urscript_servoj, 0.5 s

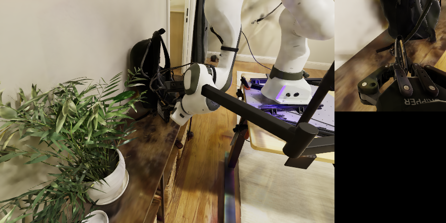R joints 21 41 17 -121 -94 119 -10, 516 203 152, 60 -52 -61, -74 -65 -17, 22. Camera 340 848 656, 20 -76 -62, -97 -26 0
servoj([0.3745, 0.7100, 0.2937, -2.1150, -1.6422, 2.0748, -0.1781])
rq_move(190)

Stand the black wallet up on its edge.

servoj([0.4756, 0.8559, 0.2180, -2.0422, -1.9507, 2.0751, -0.3111])
rq_move(255)
